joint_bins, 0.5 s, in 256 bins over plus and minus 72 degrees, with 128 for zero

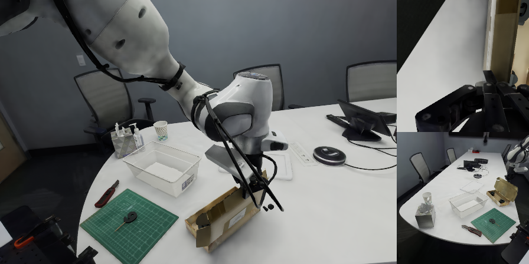R joints -38 41 4 -98 -3 140 -16, 551 -368 186, -2 3 -100, 31 95 2, 0. Camera 125 -531 631, 72 52 -46, 55 -83 -9

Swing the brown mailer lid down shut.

141 132 127 124 127 136 141 0
